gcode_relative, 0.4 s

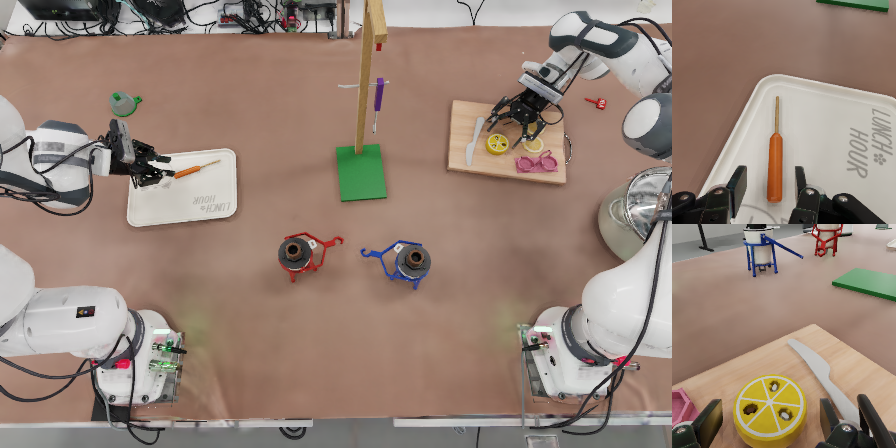R 548 -446 42, -62 59 -51, 70 72 0, 78. L 455 501 65, 27 -65 -71, -93 -38 0, 40. Camera -92 24 1045, 36 1 -93, 0 -100 -1

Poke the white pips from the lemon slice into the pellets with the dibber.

T1 G91 G1 X-3.9 Y4.5 Z-3.3
T2 G91 G1 X0.0 Y0.0 Z0.0 A0.0 B0.0 C0.0 S40.0
